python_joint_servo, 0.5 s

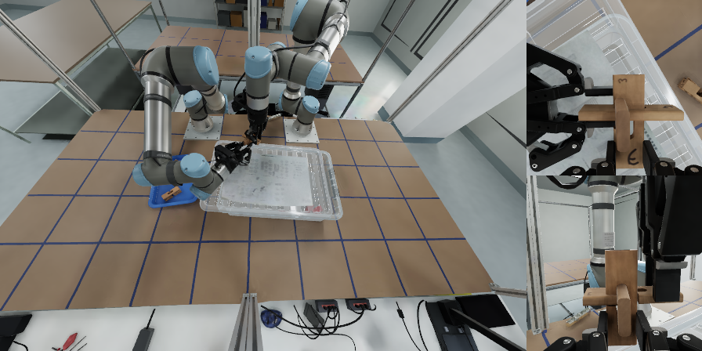R joints 96 -53 73 -22 -50 -178, 392 -22 285, -82 57 -2, 57 82 0, 29. L joints -118 -93 -91 -85 91 97, 400 20 320, 1 1 -100, -82 57 0, 28. Camera 870 7 819, -49 7 -87, 2 100 6
right.servo_j([1.681, -0.922, 1.271, -0.385, -0.867, -3.113])
right.gripper.move(0.029)
left.servo_j([-2.053, -1.630, -1.588, -1.490, 1.589, 1.687])
left.gripper.move(0.028)

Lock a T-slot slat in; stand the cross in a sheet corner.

right.servo_j([1.692, -0.938, 1.300, -0.399, -0.850, -3.124])
right.gripper.move(0.000)
left.servo_j([-2.058, -1.631, -1.589, -1.488, 1.589, 1.682])
left.gripper.move(0.000)
